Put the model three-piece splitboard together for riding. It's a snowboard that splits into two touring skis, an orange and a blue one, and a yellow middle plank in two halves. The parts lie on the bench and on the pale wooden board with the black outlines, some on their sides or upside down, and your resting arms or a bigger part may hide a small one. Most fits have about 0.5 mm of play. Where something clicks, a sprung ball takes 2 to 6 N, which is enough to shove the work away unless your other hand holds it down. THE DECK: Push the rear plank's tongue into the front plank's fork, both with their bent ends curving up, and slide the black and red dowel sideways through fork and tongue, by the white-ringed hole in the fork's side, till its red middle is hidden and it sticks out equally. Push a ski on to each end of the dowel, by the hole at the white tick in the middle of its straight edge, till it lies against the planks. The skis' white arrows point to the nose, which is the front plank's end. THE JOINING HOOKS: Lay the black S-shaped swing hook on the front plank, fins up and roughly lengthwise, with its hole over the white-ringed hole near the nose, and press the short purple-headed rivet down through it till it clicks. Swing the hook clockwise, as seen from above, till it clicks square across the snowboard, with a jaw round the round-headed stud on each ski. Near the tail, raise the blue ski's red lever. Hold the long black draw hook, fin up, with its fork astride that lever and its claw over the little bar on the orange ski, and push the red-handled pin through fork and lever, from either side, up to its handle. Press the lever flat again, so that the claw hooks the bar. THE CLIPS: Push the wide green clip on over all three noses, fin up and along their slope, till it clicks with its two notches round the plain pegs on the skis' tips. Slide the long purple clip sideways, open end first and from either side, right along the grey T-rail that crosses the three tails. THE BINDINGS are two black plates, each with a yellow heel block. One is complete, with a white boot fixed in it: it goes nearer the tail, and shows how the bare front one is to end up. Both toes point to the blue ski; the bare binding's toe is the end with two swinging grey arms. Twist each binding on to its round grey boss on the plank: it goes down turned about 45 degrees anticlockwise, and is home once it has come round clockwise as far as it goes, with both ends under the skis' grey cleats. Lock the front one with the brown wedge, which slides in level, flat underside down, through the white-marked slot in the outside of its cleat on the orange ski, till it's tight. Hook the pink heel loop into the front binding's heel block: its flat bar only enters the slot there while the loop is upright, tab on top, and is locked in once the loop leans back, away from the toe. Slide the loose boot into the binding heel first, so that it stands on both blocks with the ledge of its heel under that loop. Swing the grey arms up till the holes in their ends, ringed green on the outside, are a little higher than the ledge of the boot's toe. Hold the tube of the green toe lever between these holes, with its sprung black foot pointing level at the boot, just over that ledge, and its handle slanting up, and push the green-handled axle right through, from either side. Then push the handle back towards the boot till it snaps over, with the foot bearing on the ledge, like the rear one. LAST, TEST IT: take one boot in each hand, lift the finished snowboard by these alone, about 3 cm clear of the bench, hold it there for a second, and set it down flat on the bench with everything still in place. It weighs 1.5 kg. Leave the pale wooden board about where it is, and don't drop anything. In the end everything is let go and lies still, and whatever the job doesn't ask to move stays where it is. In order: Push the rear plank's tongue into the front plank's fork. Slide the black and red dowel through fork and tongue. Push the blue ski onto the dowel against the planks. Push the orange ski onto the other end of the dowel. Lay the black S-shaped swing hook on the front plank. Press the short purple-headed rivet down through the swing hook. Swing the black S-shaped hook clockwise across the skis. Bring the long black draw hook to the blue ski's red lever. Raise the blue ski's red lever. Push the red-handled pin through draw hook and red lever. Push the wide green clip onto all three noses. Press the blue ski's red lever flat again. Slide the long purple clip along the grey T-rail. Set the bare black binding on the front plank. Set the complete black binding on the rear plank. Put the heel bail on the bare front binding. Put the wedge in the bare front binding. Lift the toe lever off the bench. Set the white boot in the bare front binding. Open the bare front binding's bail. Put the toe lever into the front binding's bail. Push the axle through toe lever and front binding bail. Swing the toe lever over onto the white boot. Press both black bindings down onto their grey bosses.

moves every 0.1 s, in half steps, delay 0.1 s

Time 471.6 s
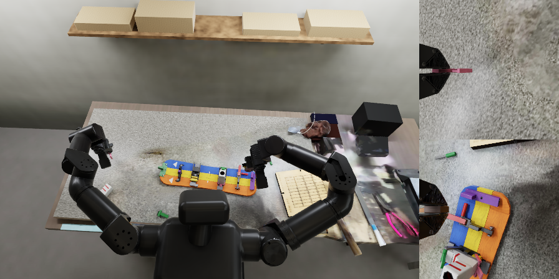C558 R550788388499597524401503487010e608698330 L355816428486594531408500460006e383715344

R418504510502510498491e469528550
R381510494496512500491e455546569
R360514472490512503491e445566574
R360514448484514505491e443580568
